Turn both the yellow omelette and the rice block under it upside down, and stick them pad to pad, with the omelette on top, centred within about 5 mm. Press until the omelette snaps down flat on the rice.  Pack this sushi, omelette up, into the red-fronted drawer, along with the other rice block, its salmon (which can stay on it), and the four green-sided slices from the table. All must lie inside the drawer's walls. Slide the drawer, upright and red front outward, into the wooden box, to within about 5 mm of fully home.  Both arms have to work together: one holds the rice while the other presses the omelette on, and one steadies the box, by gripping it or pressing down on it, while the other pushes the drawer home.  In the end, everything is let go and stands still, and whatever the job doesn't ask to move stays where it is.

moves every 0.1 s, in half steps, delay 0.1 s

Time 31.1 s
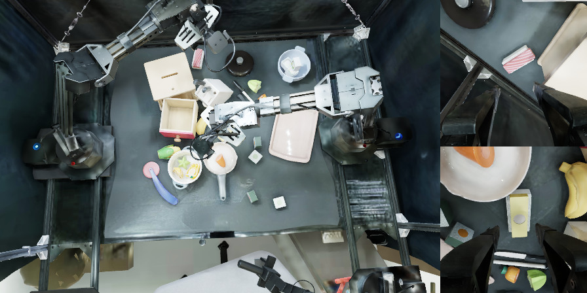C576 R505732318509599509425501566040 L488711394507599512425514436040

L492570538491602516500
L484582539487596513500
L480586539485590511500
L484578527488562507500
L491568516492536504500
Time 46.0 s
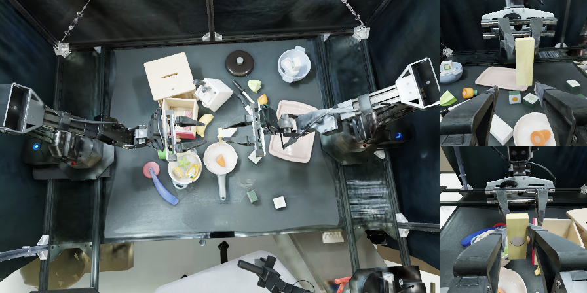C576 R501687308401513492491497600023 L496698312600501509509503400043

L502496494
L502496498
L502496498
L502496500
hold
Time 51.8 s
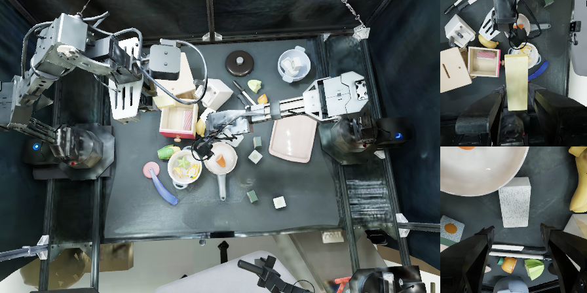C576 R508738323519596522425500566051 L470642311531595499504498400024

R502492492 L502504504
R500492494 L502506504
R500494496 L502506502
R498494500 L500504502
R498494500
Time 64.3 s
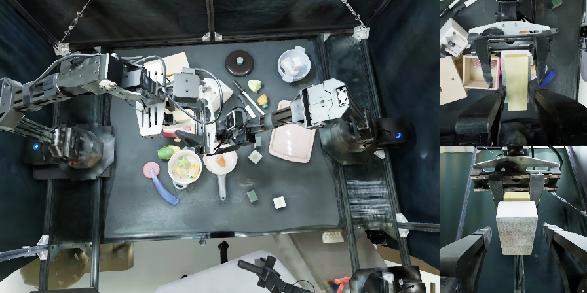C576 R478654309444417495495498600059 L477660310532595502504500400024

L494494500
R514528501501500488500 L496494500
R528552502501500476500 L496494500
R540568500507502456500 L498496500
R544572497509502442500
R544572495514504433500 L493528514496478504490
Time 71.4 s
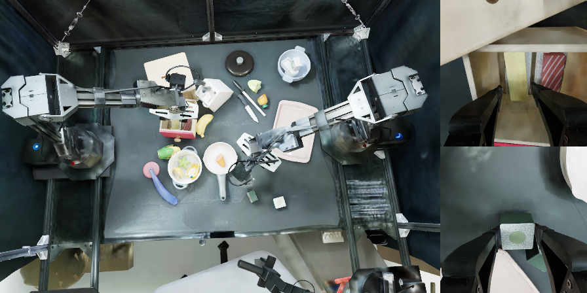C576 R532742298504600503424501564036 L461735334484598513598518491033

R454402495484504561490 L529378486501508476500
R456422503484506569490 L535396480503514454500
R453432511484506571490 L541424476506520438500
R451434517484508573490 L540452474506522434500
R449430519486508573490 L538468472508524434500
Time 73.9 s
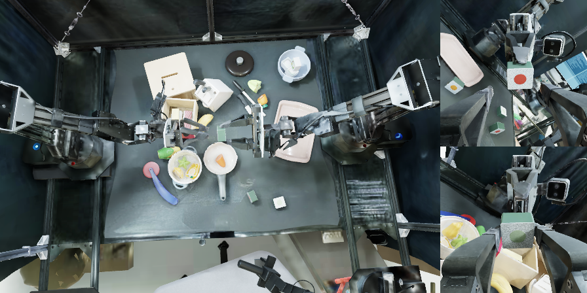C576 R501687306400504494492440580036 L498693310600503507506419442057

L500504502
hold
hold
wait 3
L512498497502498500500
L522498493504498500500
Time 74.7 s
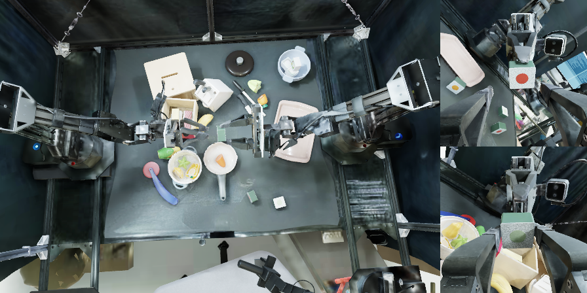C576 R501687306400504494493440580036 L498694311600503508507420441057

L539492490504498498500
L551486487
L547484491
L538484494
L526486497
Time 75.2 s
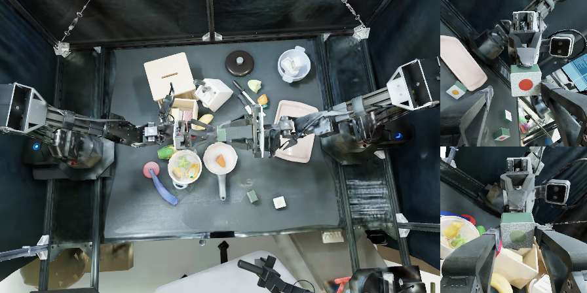C576 R501687306400504494493440580036 L504695310599504510509421439057

R498496500 L524480497
R496494502 L520480497500500496460
R496494502 L520480497502500496460
R496492502 L516486503500498498460
R496488502 L516488509500498498467
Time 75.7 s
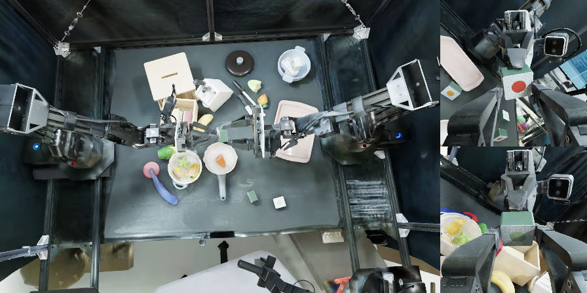C576 R502689306400506494491440580037 L505694308600503508507422438034

R496490502 L516488505498498498471
R496490502 L514484507498498498472
R496488502 L514484505500498498472
R496488502 L516486507
R496490502502502504516 L516486505
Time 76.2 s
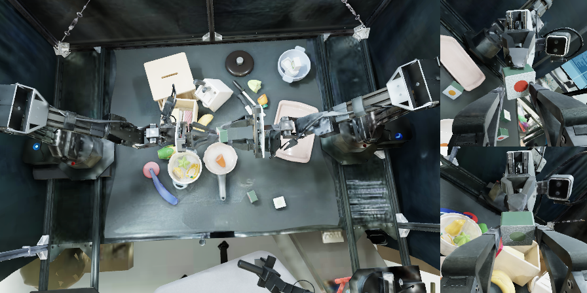C576 R502689306400506494491440580037 L505694309600503508508422438029

R496488502502502504516 L516486505
R496488500502500504512 L514486505498500498474
L510486503498500496493
L506490502
L502492502
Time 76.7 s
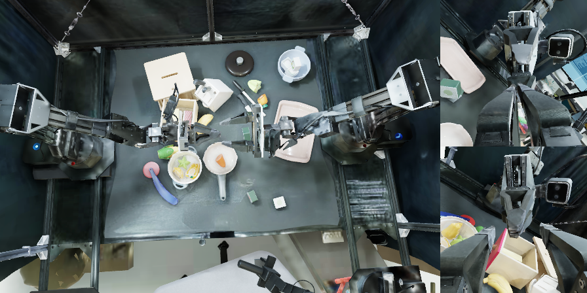C576 R501687306400504494493440580051 L507693309600504509509422438000

L500496500
R530504498502498498500 L472502504498500508500
R558508497502498494500 L446506505495500514500
R576530470509488476500 L431522520486498533500
R582552441516478459500 L430538530481496551500
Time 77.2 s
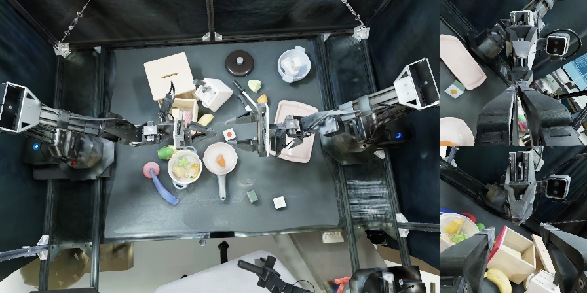C576 R506687306400506494491439579051 L502693310599509509512420441000

R581570419525468447500 L434546538478492563500
R579576412527464443500 L434550538480490567500
R575578416531462444500 L440544537480488567500
R571574420531462444500 L444538535480486567500
R565564422533460446500 L446536535482482569500
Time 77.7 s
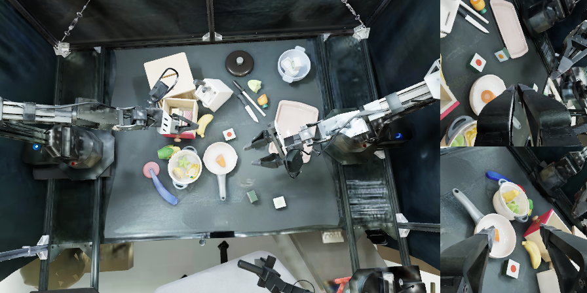C576 R522702289414545477451436559051 L487704318583554511553427457000

R562558425535460446500 L448534535486482571500
R560554427537458448500 L450532533488482569500
R560558431537460446500 L452532531488482571500
R558556433537460448500 L452530529488480571500
R558554435539460448500 L452528529488478571500
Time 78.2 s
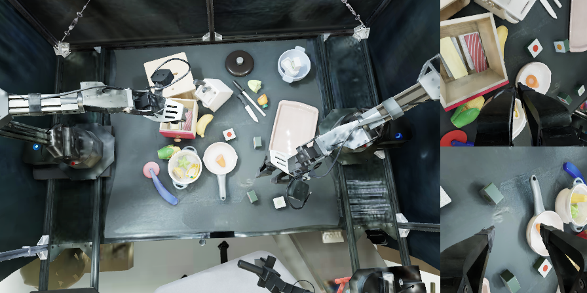C576 R535716274443578473418449525051 L476710324547587512586457472000

R556550439541460450500 L458534526490480566500
R555548441543460450500 L461538524492480564500
R553546445543460454500 L473548514496488542500
R549540449541462456500 L484556507497494522500
R538542464530472468500 L492538502500496508500
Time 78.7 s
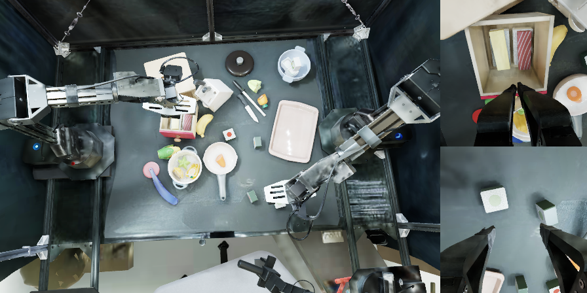C576 R549730260486599493402485484051 L466719330500600508599501487000

R527544476519482479500 L490522501
R517530489511490489500 L488512499
R510512495504494494500 L488510497
R506502496 L488510497
R506500498 L488510497
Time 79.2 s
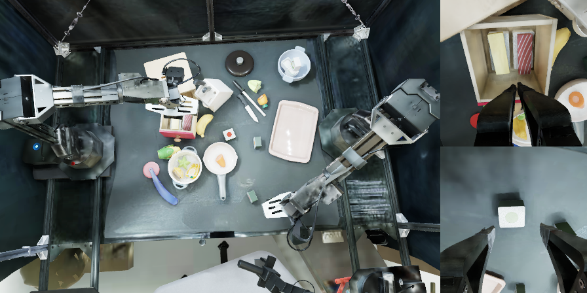C576 R553737257498600504404499474051 L466722330499600509599502488000

R506500498 L490506497
R506500498 L494502498
R506500498 L496502498
R506500498
hold
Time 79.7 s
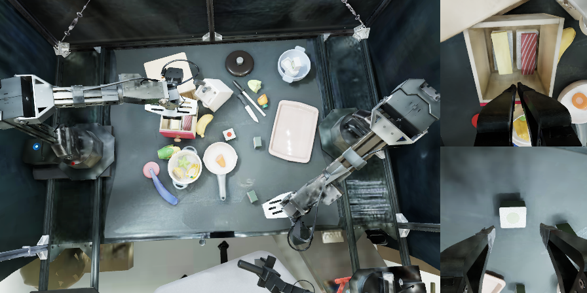C576 R553737257499600504404500473051 L465723330498600509599503489000

hold
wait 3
L528490496498520504500
L556484493496540508500
L595476485491564510514
L619468481487576509507
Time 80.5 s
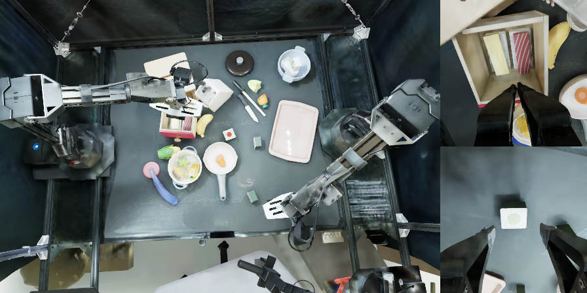C576 R553737257499600504404500473051 L470722330494600507596508473001

L628474477486580507519
L626482477486580507514
L620510477484576507528
L613532478484572507520
L597560482484562507525
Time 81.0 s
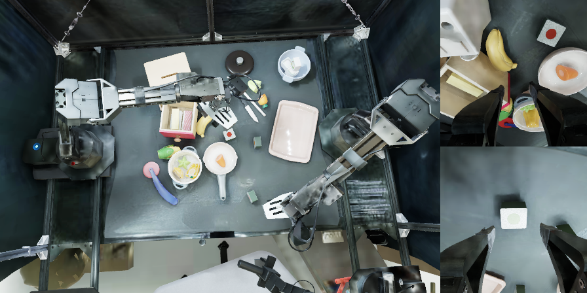C576 R553737257499600504404500473051 L495721327487599500562509422034

L583572483486554507516
L559566487490536503509
L539554490492522498500
L524522493496510494500
L518498495498504494500
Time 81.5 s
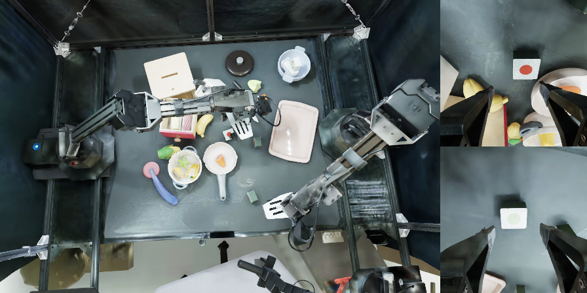C576 R553737257499600504404500472051 L508738325479598497535504406054

L514484497498502494500
L512484495498504494500
L512482495498504494500
L512480497498502492500
L508484496498502494500
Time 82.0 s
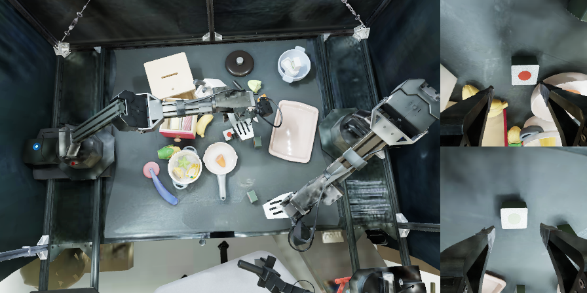C576 R554737257499600504404500472051 L509739325480598496534504406054

L504488496
L504488498
L502488498
L502490500
L502490500
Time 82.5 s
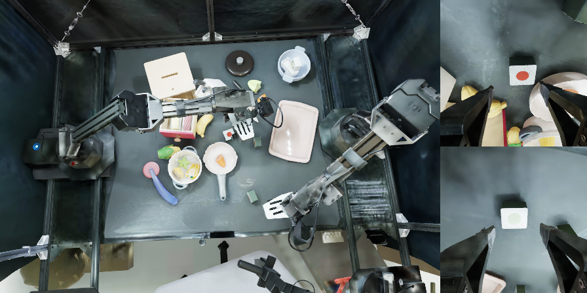C576 R554737257499600504404500472051 L510738325481598496533503406054

L500494500
hold
hold
hold
L498504500
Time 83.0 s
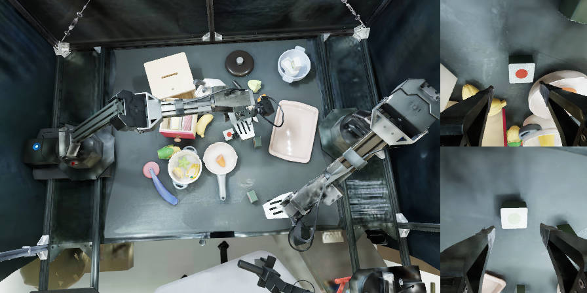C576 R554737257499600504404500472051 L510737325482598496533502406054

hold
L498504500
L498504500
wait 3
L502508494
L507514490500504500500
L507518488
L507522488500504502500
L506522494
L504518500
L504512502
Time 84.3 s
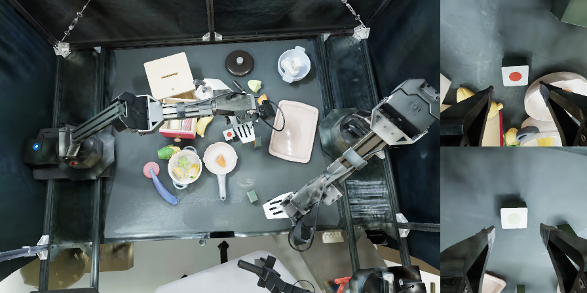C576 R554737257499600504404500472051 L511739323482598497531502405054

L502512502
L502512502
L502512502
L502510502
L502504502
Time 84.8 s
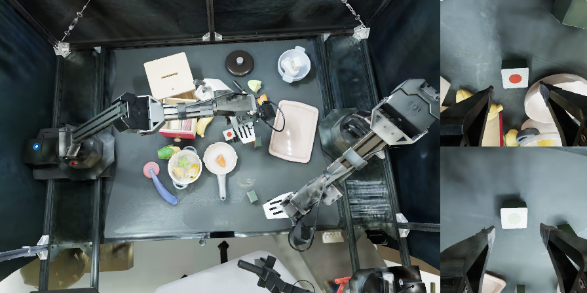C576 R554737257499600504404500472051 L511740323482598497531502405054

hold
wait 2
L498510500
L496520502
L496530502
L494538502
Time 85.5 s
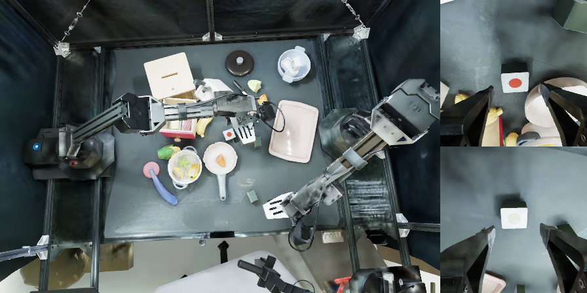C576 R554737257499600504404500472051 L512741323482598497530502405054

L494536502
L494534500
L494524500
L494516500
L492510500
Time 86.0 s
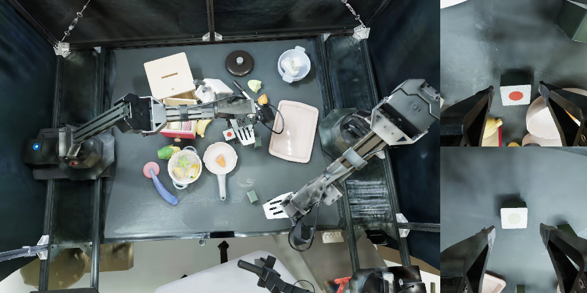C576 R554737257499600504404500472051 L512746323483598497530502405054

L492508500
L494508500
L494508500
L494506500
L496504500
hold
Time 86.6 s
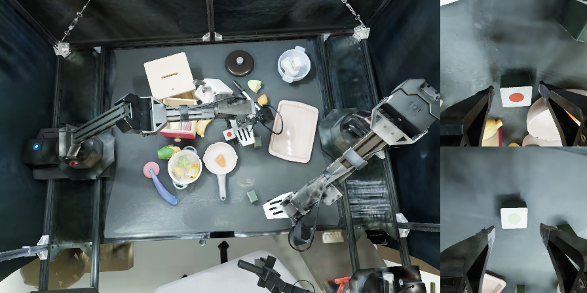C576 R554737257499600504404500472051 L511748323482598496530502405054

hold
hold
L500500500500498500460
L500500500500498500460
L500500502502500500460
L500500502500500500465
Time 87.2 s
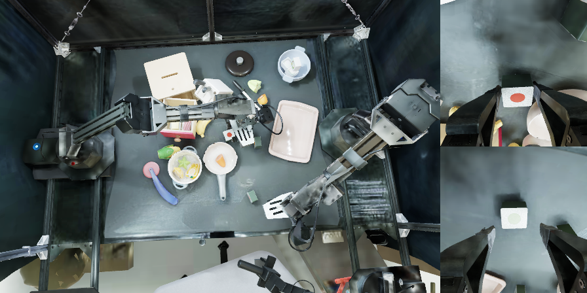C576 R554737257499600504404500472051 L511748323482598496530502405036

L500498500500500500465
L500500500500498500465
L500474502
L500446504
L497404510502494500490
L495372516504486496490
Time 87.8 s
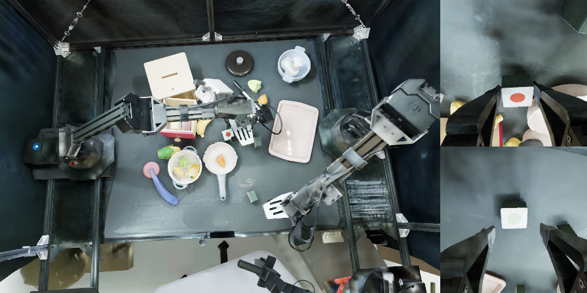C576 R554737257499600504404500472051 L510745322479598496531503405036

L469372520510466495490
L446386525514450493490
L426402526517440491490
L414418527519436489490
L404428527519430485490
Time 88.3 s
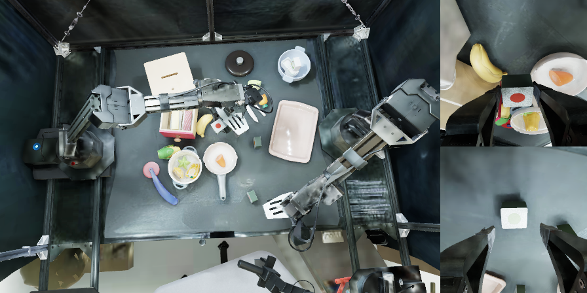C576 R554737257499600504404500472051 L501726325479598498555510417036

L398440526519426483490
L392454526519422481490
L386470528517420481490
L396492526515426481490
L404510525513432481490
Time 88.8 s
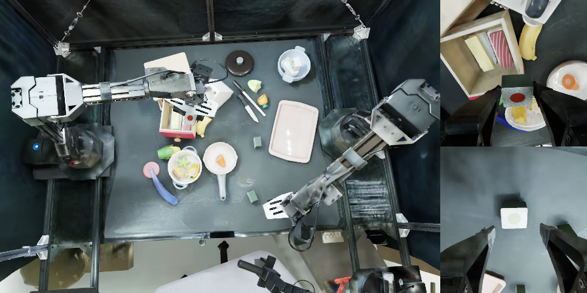C576 R554737257499600504404500472051 L475715329491600504595510471036

L443532517509460486490
L473546508504484494490
L492538506
L498520504
L500510504
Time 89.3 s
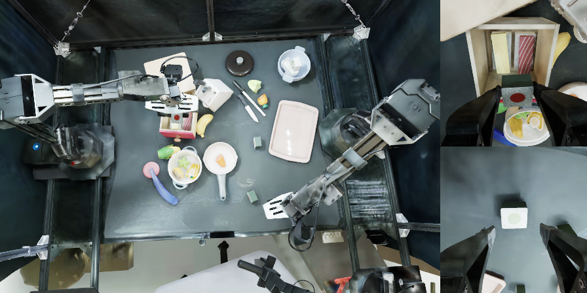C576 R554737257499600504404500472051 L466720331498600508600503494036

L500508504
L498508504
L498508504
L498508504
L500506502
L500504502
hold
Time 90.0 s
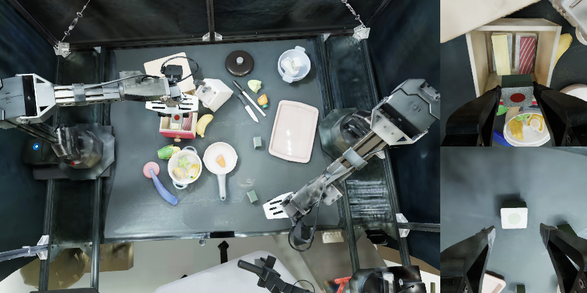C576 R554737257499600504404500472051 L466721331497600508600503494036

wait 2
R504512504500500500509 L498518496492504502490
R508526506500500500509 L496538492486508503490
R506540506500500500505 L496560492486510503490
R504554506 L498572494488508501490
R502552506 L500564494492504500490
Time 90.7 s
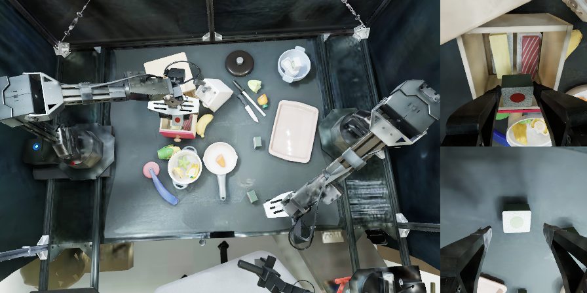C576 R554741257499600503404500472059 L466729331496600502599504490036

R502542502 L502552498
R500526502 L502528498
R502514504 L500512498
R502508504
R502508504
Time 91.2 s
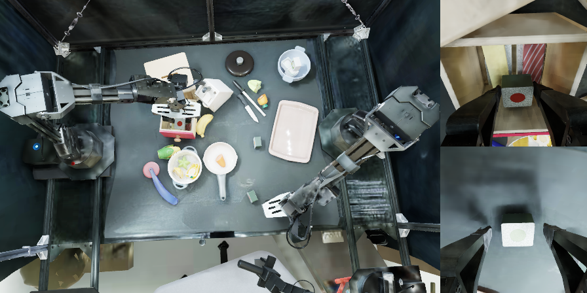C576 R554746257499600503404500472059 L466737330496600500599504490036

R502506504
R502506504
R500504502
R500504502
hold
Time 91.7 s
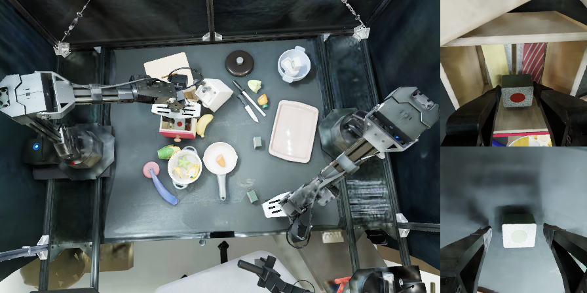C576 R555747257499600504404500472059 L466737330496600499599504489036

hold
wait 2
R498500500502500500460 L500500500500500500514
R500500500500500500460 L500500500500500500508
R500500500500500500460 L500500500500500500506
R498498500500500500464
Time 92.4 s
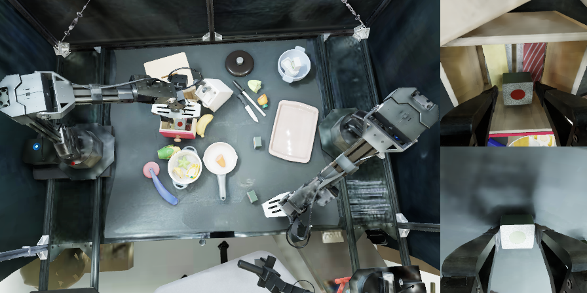C576 R555747258499600504404500472036 L466737330496600499599504489044

R500498500500500500464
R498498498500500502464
R498470498 L502470498
R498442500 L502438498
R482412507487508513490 L512394497502504492500
R465396518474514527490 L522364495505506484500
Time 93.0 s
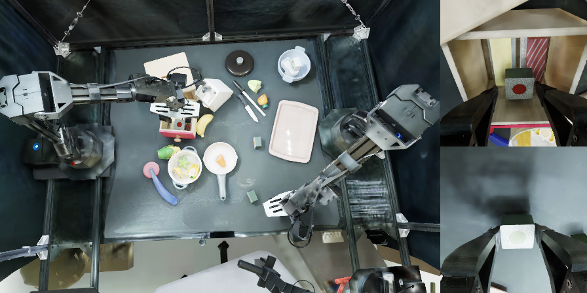C576 R555742258499600505404500472036 L465732330494600499599506489044

R448410537464522540490 L533382488510516461500
R441432551459528548490 L539412478515526443500
R437446554461530552490 L542440468520532433500
R435448556463530554490 L540458466522532431500
R432444560465530556490 L542464464524532431500
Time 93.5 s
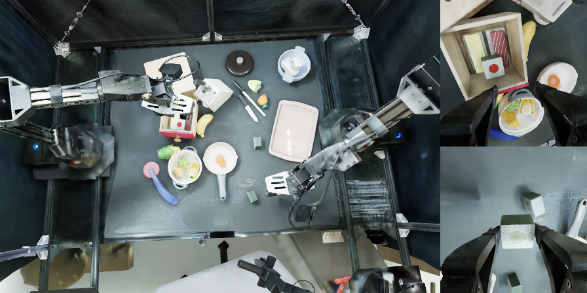C576 R543725267467593481407465493036 L472714328528596507593475473044

R430444562467530556490 L542462464524532431500
R428442566469530558490 L542462462528532433506
R428440568473530559490 L544460464530530434506
R424436574475532559490 L546458459532530434508
R422434576478532561490 L546456459534528432505
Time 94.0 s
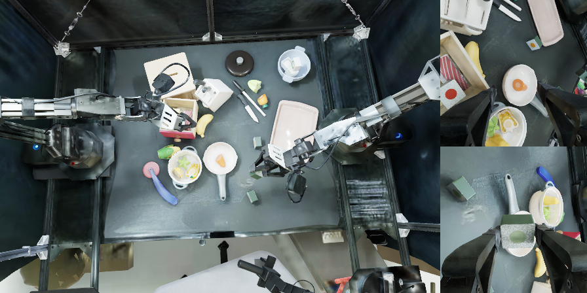C576 R526711280427563474432431523036 L483707322572568512562444445050

R419430578480530561490 L547454457538526432507
R419434581484530561490 L547454455542522434505
R423438580487528557490 L542460458540516440505
R430442574491526554490 L540462460535512444500
R445452559493520544490 L532470468529508456500
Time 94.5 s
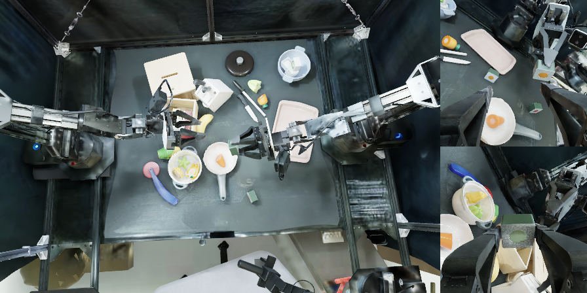C576 R508695297403521487475413543036 L494696313597522510521445419059

R453456545494516536490 L524476473522506465500
R470472526497510522490 L513488483511502481500
R485482513497506512490 L507496488507502490500
R492490506498502506490 L502500492
R494492502 L502500494
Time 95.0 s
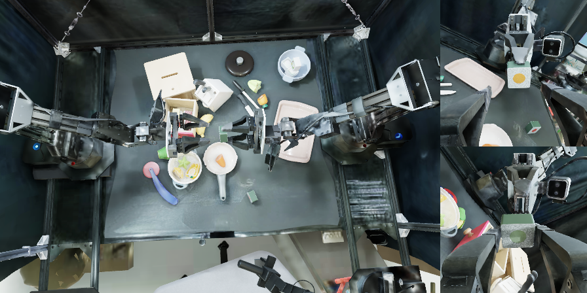C576 R502689305400503495495411546036 L499692310600502509509452413059

R494492502 L500502494
R494492504 L500502494
R496496502 L500502494
R498498502 L500500496
R498496502
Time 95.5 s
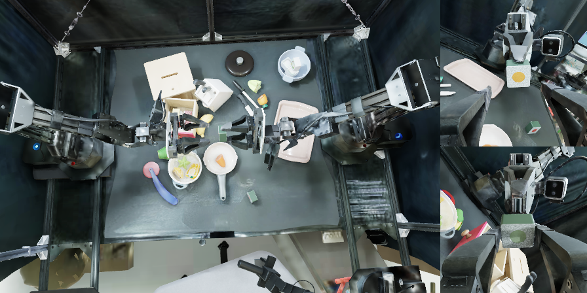C576 R501688305400502495496412546036 L499692310600502509508453412059

hold
hold
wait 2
L512500499
L524496497
L540492498500502500500
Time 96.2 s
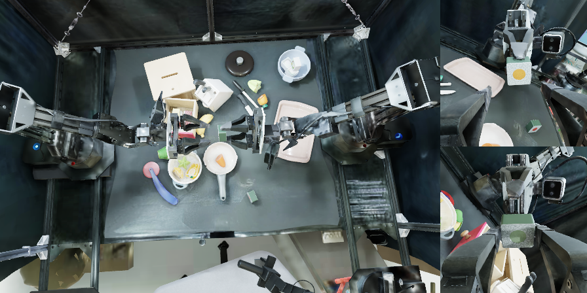C576 R501688305400502495496412547036 L499692309600502508508453412059

L550486499
L546484501
L540484504
L526486507
L516486509
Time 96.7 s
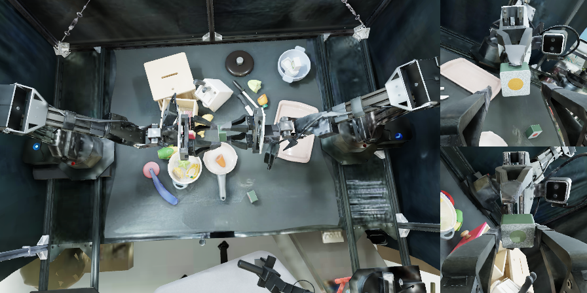C576 R501688305400502495496412547036 L507693308600504506507454411059

L510486509
L508486508
L508486508
L508484508
L506488506
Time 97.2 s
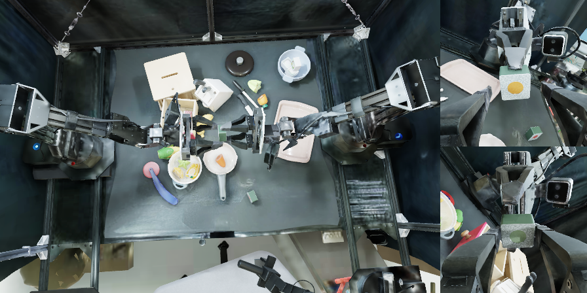C576 R501688305400502495496412547036 L508692308600503506507454412059

L502494504
L500496504
L500496502
hold
L500496500
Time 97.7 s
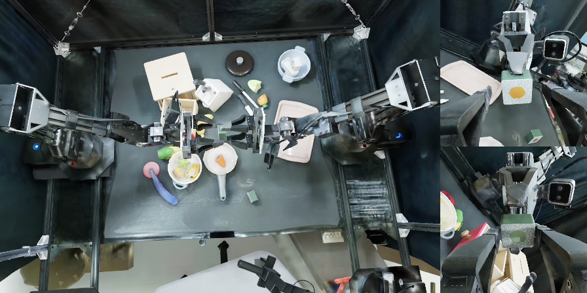C576 R501688305400502495496412547036 L508692309600503507508453412059

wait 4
L500498500502500498460
L500498500502500498460
L500498500502500500460
L500500498502500500467
L500500498500500500467
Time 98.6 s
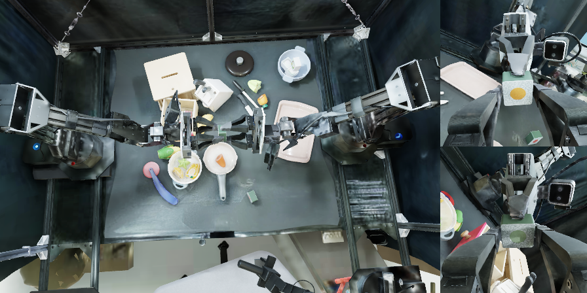C576 R501688305400502495496412547036 L508691309600502507508453412034

L500502498500500500468
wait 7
R500502498500500500522
R500502498500500500522
R500502500500500498518
L500504498
